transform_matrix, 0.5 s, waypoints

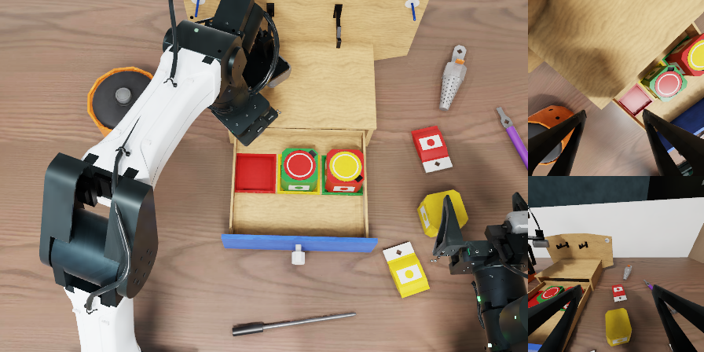R 242 -245 193, 100 5 -7, 5 -100 -2, 91. L 407 86 130, 16 -13 -98, -73 -69 -3, 76. Camera 11 34 915, 35 2 -94, 1 -100 -2
right matrix: 0.074 0.046 0.996 0.242 -0.021 -0.999 0.048 -0.245 0.997 -0.025 -0.073 0.193; gripper: 0.091
left matrix: 0.669 -0.726 0.159 0.407 -0.715 -0.687 -0.129 0.086 0.203 -0.028 -0.979 0.130; gripper: 0.076

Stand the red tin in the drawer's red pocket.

right matrix: 0.073 0.046 0.996 0.242 -0.023 -0.999 0.048 -0.245 0.997 -0.027 -0.072 0.194
left matrix: 0.051 -0.999 0.012 0.357 -0.978 -0.052 -0.201 -0.069 0.202 -0.001 -0.979 0.109; gripper: 0.077
